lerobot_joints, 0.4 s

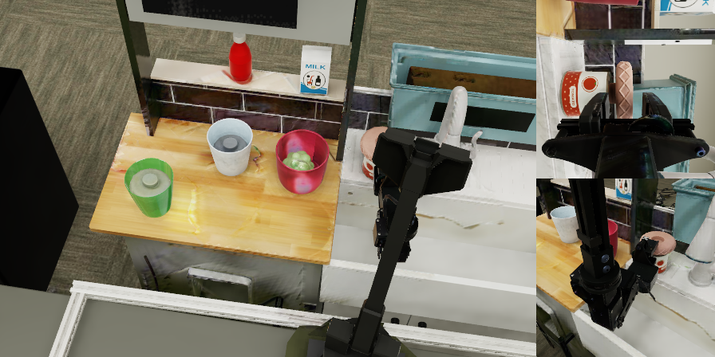R joints -13 32 57 -22 -90 91, 332 -14 215, 99 15 2, -1 -1 100, 33. Camera -338 68 1091, 57 9 -82, 16 -99 0
{"j1.pos": -12.8, "j2.pos": 32.3, "j3.pos": 57.2, "j4.pos": -21.8, "j5.pos": -89.9, "j6.pos": 90.8, "grip.pos": 65}

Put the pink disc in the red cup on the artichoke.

{"j1.pos": -12.7, "j2.pos": 32.0, "j3.pos": 57.1, "j4.pos": -21.5, "j5.pos": -88.6, "j6.pos": 91.0, "grip.pos": 0}
